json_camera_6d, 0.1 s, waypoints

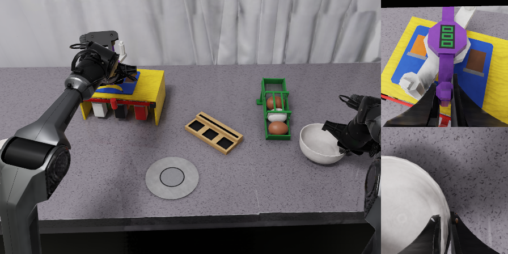R 401 57 921, 9 40 91, 84 46 -29, 9. L -213 -133 960, -13 2 99, 99 -11 13, 16. Camera 726, 0 -72 -69
{"right": {"position": [0.401, 0.057, 0.921], "rotation": [0.535, -0.791, 0.295, 0.840, 0.460, -0.288], "gripper": 0.009}, "left": {"position": [-0.213, -0.133, 0.960], "rotation": [-0.111, -0.994, 0.004, 0.985, -0.110, 0.130], "gripper": 0.016}}

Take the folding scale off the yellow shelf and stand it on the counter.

{"right": {"position": [0.403, 0.038, 0.912], "rotation": [0.523, -0.817, 0.245, 0.846, 0.461, -0.269], "gripper": 0.000}, "left": {"position": [-0.213, -0.133, 0.960], "rotation": [-0.110, -0.994, 0.011, 0.986, -0.108, 0.127], "gripper": 0.000}}
